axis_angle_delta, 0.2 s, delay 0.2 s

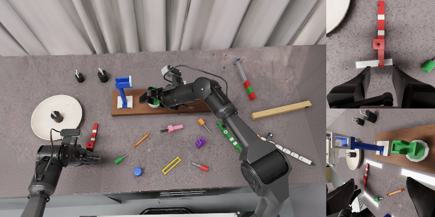R 389 36 143, 19 72 -67, 13 -70 -71, 90. L 223 280 53, 25 -2 -97, -9 -100 0, 37. Camera 2 9 852, 45 -1 -89, -3 -100 0

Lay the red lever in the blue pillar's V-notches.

right position: 0.0 0.0 0.0; rotation: 0.09 -0.97 -0.22 0.1; gripper: 9.0
left position: 0.9 -0.1 -2.3; rotation: -0.48 -0.88 -0.08 0.6; gripper: 3.8
